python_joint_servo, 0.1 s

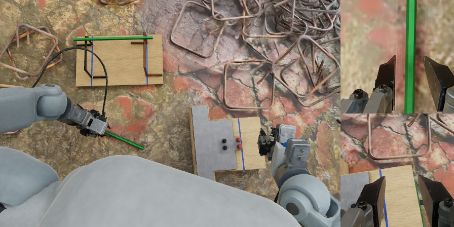R joints -67 14 -20 136 77 -16 45, 309 -209 266, 55 15 -82, 26 -96 0, 33. L joints 52 -22 42 -89 0 -3 30, 178 285 29, -4 -41 -91, -100 10 0, 28. Camera 108 20 1174, 18 6 -98, 31 -95 0
right.servo_j([-1.163, 0.238, -0.341, 2.370, 1.337, -0.281, 0.781])
right.gripper.move(0.033)
left.servo_j([0.904, -0.387, 0.726, -1.552, 0.005, -0.058, 0.521])
left.gripper.move(0.028)

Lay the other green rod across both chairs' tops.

right.gripper.move(0.035)
left.servo_j([0.907, -0.429, 0.735, -1.506, 0.018, -0.060, 0.511])
